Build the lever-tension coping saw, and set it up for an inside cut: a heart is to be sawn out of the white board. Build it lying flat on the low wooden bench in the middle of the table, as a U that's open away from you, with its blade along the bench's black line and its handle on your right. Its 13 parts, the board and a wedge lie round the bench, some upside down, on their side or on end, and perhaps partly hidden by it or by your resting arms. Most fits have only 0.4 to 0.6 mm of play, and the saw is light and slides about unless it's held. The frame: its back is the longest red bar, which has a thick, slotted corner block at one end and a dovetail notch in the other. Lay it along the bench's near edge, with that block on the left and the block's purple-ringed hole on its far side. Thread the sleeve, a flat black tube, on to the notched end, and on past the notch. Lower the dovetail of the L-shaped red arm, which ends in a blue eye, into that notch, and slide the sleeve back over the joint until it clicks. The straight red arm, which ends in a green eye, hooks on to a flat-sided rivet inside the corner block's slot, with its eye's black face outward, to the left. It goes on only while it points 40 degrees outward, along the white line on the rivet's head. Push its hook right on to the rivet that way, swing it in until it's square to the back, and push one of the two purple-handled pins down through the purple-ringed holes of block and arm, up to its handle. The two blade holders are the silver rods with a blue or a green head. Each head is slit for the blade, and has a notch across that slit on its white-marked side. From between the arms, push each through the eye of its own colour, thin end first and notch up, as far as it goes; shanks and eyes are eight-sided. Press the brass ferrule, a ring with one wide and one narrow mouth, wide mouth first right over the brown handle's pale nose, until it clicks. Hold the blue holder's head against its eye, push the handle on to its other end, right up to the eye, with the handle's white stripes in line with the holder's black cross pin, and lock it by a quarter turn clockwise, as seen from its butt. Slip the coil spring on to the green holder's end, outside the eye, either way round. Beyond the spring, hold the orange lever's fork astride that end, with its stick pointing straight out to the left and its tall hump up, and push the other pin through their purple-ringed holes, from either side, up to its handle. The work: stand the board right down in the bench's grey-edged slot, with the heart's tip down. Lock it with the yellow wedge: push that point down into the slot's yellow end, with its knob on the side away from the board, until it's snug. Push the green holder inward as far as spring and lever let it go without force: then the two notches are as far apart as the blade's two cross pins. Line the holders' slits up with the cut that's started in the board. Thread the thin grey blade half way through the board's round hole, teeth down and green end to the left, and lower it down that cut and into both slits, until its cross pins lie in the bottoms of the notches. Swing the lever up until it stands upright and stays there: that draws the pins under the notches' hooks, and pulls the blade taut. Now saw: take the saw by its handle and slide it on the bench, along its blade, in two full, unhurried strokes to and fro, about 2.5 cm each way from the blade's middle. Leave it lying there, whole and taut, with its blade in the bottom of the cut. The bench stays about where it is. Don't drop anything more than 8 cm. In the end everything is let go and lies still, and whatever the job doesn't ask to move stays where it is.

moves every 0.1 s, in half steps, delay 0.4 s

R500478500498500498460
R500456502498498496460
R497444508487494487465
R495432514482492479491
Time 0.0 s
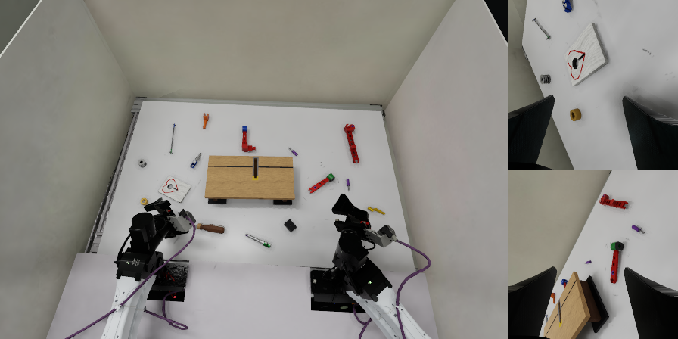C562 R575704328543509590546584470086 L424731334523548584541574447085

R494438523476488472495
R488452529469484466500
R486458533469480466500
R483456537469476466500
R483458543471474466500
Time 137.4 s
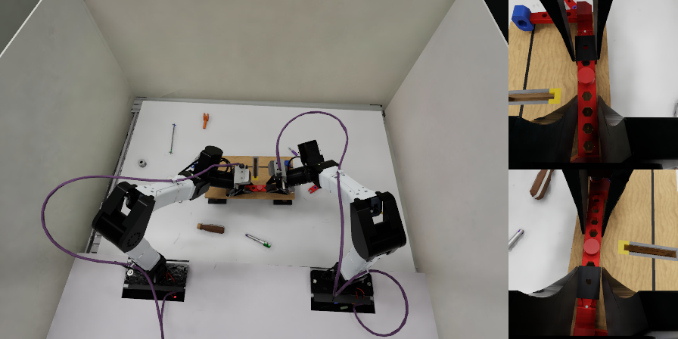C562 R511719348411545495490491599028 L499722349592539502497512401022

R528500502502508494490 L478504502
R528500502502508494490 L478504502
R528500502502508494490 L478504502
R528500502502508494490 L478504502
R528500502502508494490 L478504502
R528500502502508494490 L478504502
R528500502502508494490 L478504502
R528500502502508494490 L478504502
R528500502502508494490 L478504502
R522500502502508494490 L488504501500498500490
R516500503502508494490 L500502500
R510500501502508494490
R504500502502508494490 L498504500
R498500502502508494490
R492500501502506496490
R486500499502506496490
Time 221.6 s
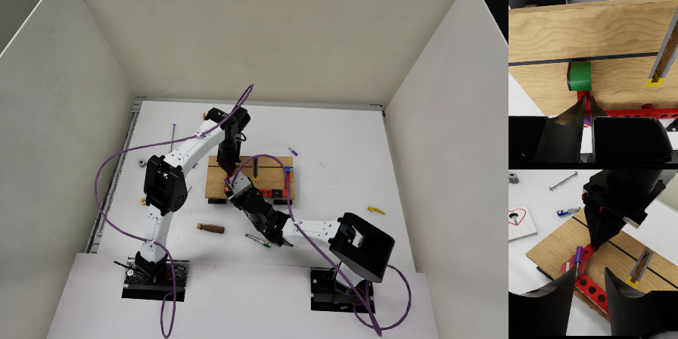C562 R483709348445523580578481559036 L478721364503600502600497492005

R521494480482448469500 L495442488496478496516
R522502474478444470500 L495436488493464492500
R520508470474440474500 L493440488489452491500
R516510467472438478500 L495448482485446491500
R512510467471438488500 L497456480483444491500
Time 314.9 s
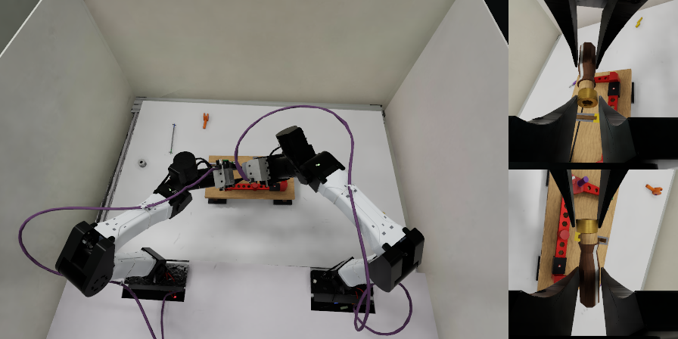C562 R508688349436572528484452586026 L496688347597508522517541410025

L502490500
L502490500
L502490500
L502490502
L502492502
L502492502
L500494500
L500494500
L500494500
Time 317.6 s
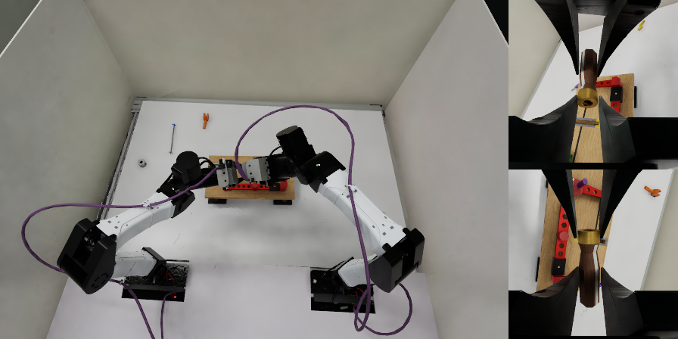C562 R507688349435571528484451586026 L499686348597507522517542411025

R488494497 L510500497
R488494497 L508500497
R488494497500496504490 L508500497
R486492497500494504490 L506498496
R486492497500494504490 L506498496
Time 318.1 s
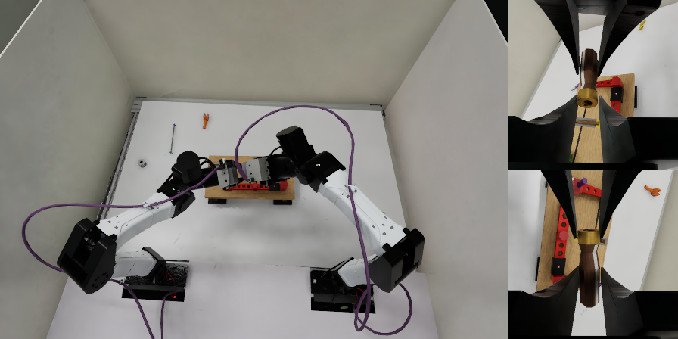C562 R508688349436571529484451586026 L499687348597507523518542411025

R486492497500494506490 L504498496
R486494497500494506490 L504498496
R484494497500494506490 L502498496
R484494497500494506490 L502500496
R484494497500494506490 L504498496
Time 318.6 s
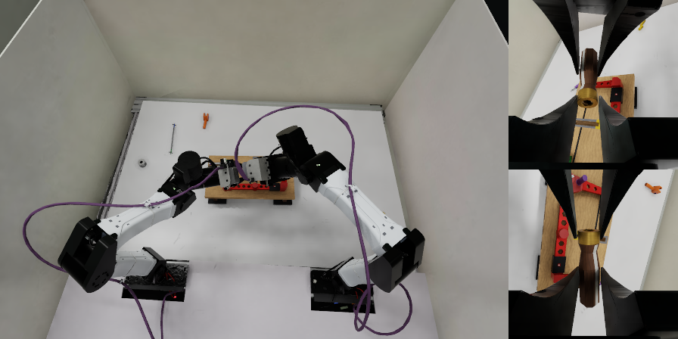C562 R508688349437572529484451586025 L499687348597507523517542411025

R484494497500494506490 L504500496
R486494497500494506490 L502498496
R486494497500494506490 L502500496
R486494497500494506490 L504498496
R484494497500494506490 L502498496
R494498498500498502490 L502500498
R502500502500500500490 L500500500500500500490
L500500500500500500514
L498502500
L498502500500500500512
R515502511502506496490 L488512505
R521506515503510492490 L484520507494496504500
R521506517503510492490 L484522507492496505500
R521506515503510492490 L486522505492496505500
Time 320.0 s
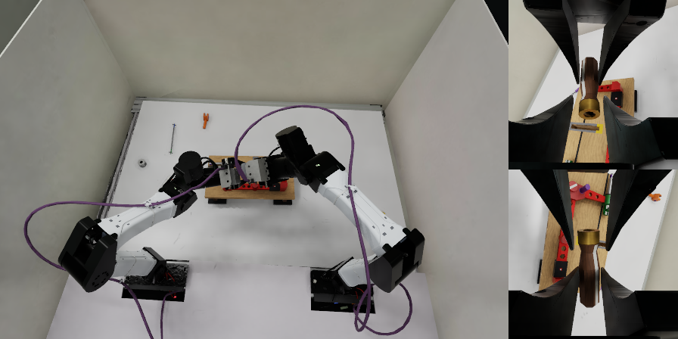C562 R505687347433570525482452586026 L501684347598505521517544412037

R526510520504510494490 L482516499492498505500
R526514524504508496490 L480512495494498504500
R533522534506508498490 L473502488494498504500
R539530539508508497490 L470492480
R552550550508508497490 L462480473
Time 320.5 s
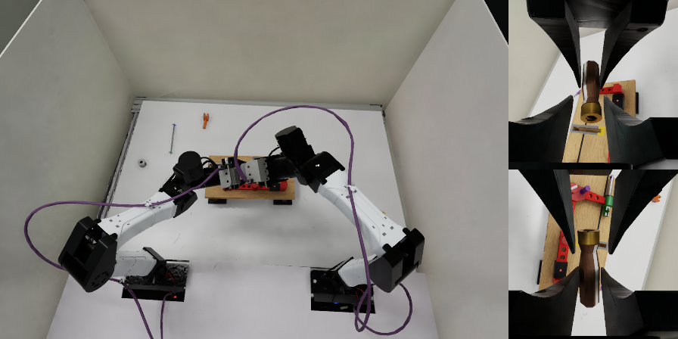C562 R506687348435571527483451586026 L501684348598505521517544412037

R564564558510508497490 L458478467
R583576566514510497490 L468480480488502507493
R593580569516510499490 L479482493483504509493
R601580563520508499490 L519516543469508514494
R605574561522506500490 L552548582457512519500
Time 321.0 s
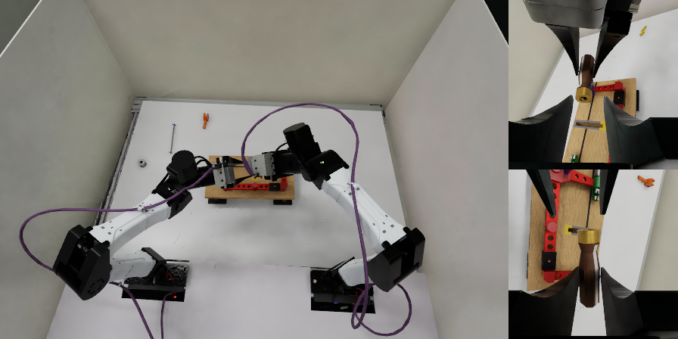C562 R513689356437570534489448585026 L497680346597504523518545412037

R600570547524504500490 L576598605447514522500
R595564537524504500490 L576632605442514524500
R578556524522500498490 L562642586445514520500
R565546515520498499490 L558618578453514513500
R543536507518496501490 L552610560461514509500
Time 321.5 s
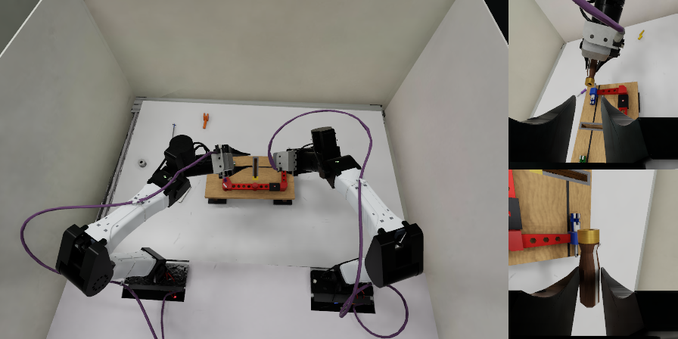C562 R537705370445568549499441581026 L502679357598512517512534407030

R526538500512494501490 L547616545465512509500
R508538493506492502490 L535596516474508506500
R497538492504492502490 L528572500484506503500
R493540490500492502490 L519532489492506499500
R493544486498494502490 L516502493500504496500
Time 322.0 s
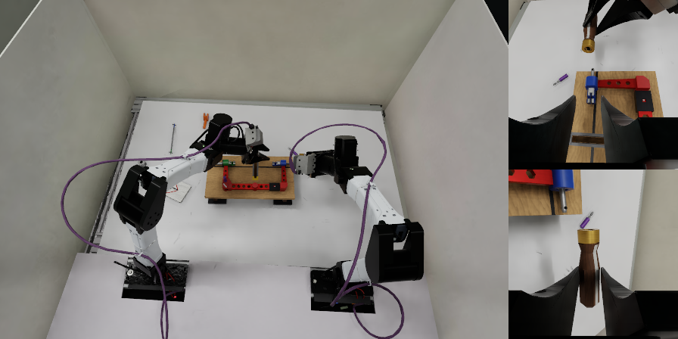C562 R552713374450563559502432574026 L515707375596527505504507400030

R493540484496494504490 L513492491502504496500
R493538484496494504490 L511492489502506496500
R493534482496494504490 L509496489
R495530482496494502490 L509496489
R495528480494496502490 L509498489
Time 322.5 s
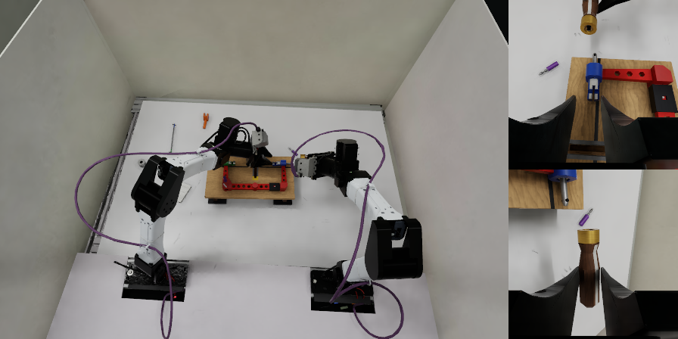C562 R553716376450562561501430572026 L516717376596529503504500400030

R495526482494496502490 L507498489
R495526482494496502490 L504500494
R495526482494496502490
R495524482494496502490
R497516488496496502490 L498502502
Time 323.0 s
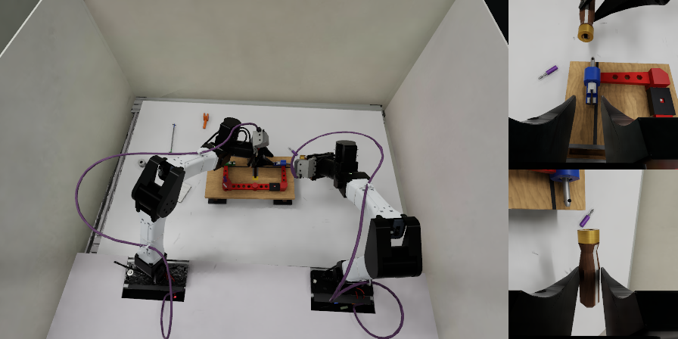C562 R553717376449561561501430571026 L518716375596528502501501400030

R498508494 L498502502
L498502502
L498502502
L498502502
L498502502
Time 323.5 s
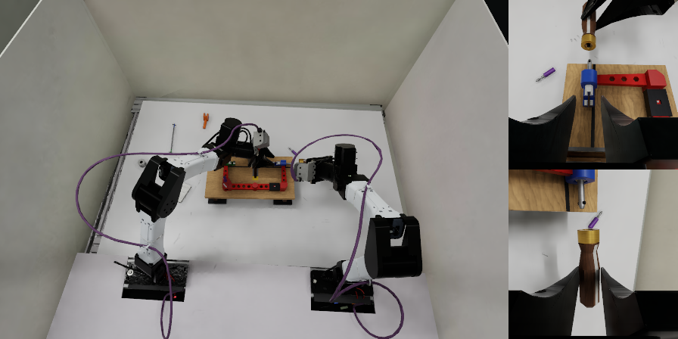C562 R552720374448562559501431573026 L518716375596527501501501400030

L498502502
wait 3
R492504499502502496490 L506510500500498498500
R486510499501502492490 L512520499500498496500
R486508499501502492490 L512520499
R488504501501504492490 L514526497500500496500
R490500503502504494490 L514526493500500496500
R494500502502504494490 L515526491
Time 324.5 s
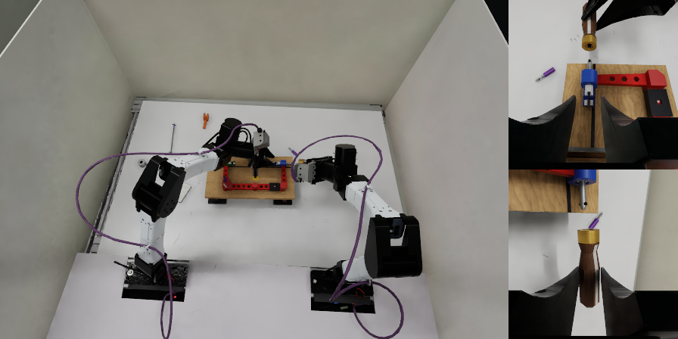C562 R552721373448562559500431572026 L518716375596526501501501400030

R494500502502504496490 L511524487
R492500503 L509522487
R490500501 L509522489
R488500501 L507520489
R486500501 L503520490
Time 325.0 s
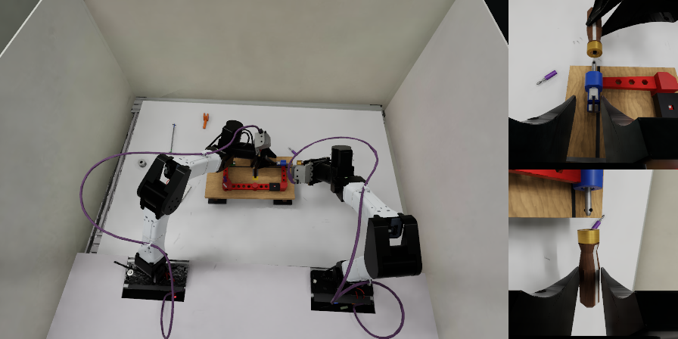C562 R550722373449562559498430572026 L521719376597524501501501400030

R490500501498506498490 L501516492
R494500502498506498490 L501514492
R498500502498506498490 L499514492
R498500502498506498490 L499514492
R498500502500506498490 L499514492500498502477
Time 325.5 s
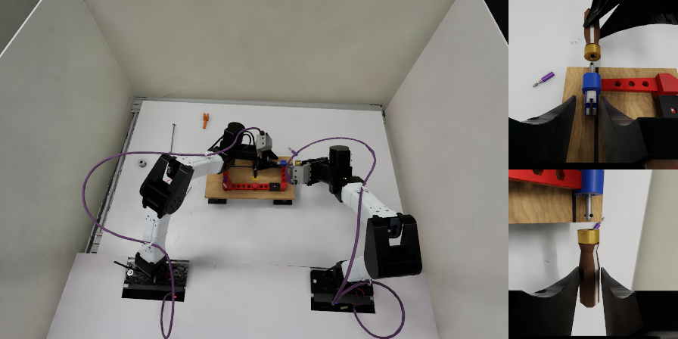C562 R548722373448562559497430571026 L522720376597523501501501400030

R498500502500506498490 L500510496500498500477
L500504500500498500484
L500502502500498500492
L500502502500498502492
L500502502500498502492
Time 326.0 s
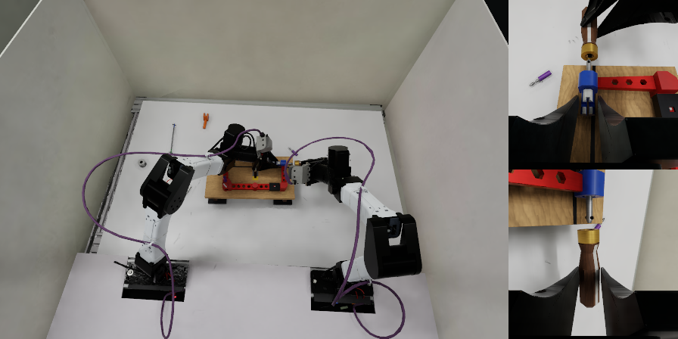C562 R548722373449563559498430572026 L522722374597523501500501400015

hold
L500504502
hold
hold
hold
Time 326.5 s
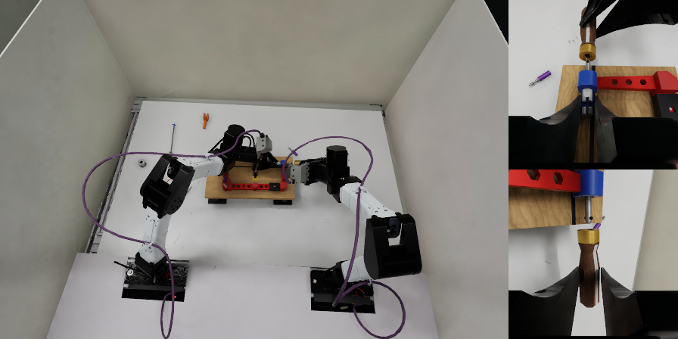C562 R548722373451563560499430572026 L522722374597523501501501400015

hold
R496498500
R494498498500496500490
R492498501
R490498501502496500490
R492498501
R494498500
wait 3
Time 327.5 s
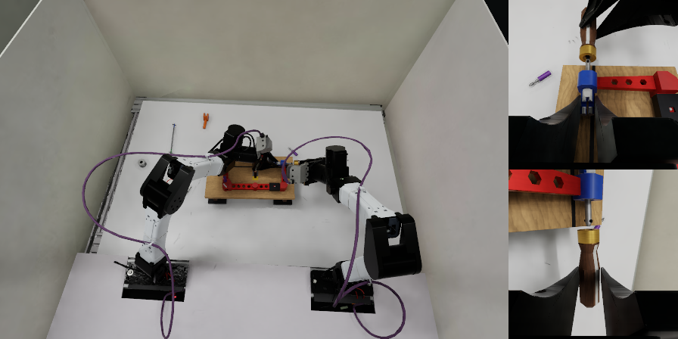C562 R547722373450563560498430571026 L522722374597523501501501400015

hold
R496500500
R494500500
R492500499
R490500499
R490502499
R488502499
R486502499
R482502499
R484502499
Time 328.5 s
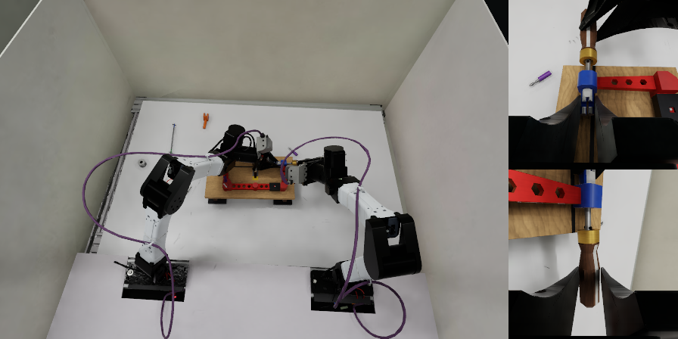C562 R546721373450562560497430571026 L522722374597523501501501400015

R488500499
R494500500
R496500500
R496500500
R496500500
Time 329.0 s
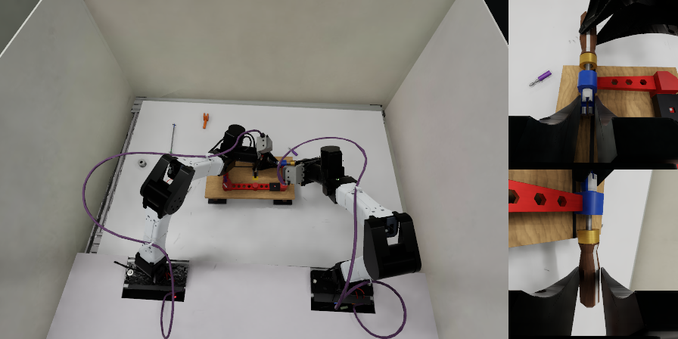C562 R544722373450563560496429570026 L522722374597523501501501400015

R496500500
hold
R492500501
R486500501
R488498501
R488498501 L500500498
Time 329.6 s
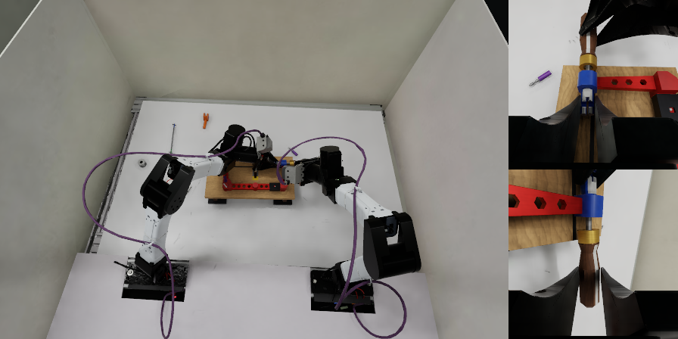C562 R544722373450563560497430571026 L522722374597523501501501400015

R488498501 L502500498
R488498501
R486498499 L502498498500502498490
R488496499498498500490 L504498496
R490496499 L504498496
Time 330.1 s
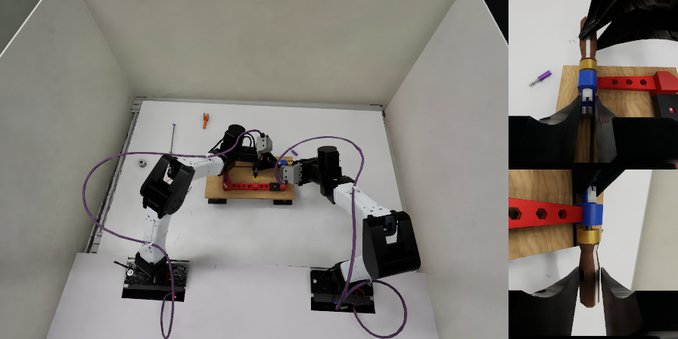C562 R541722373450562560497430571026 L522722374597523501501501400015

R492496499 L504498496
R492496499 L504498496
R492496499 L504498498
R492496499 L504498498
R492496499 L504498498
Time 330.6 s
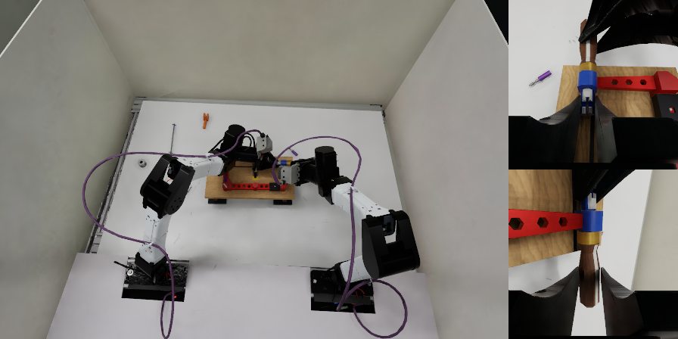C562 R540722373450562560498430571026 L522722374597523501501501400015

R492496499 L504498498
R492496499 L504498498
R492496499 L504498498
R492496499 L504498498
R492496499 L502498498
R492496501 L502498498
R494498500 L502498498
R494498500 L502498498
R494498500 L502498498
R494498500 L502498498
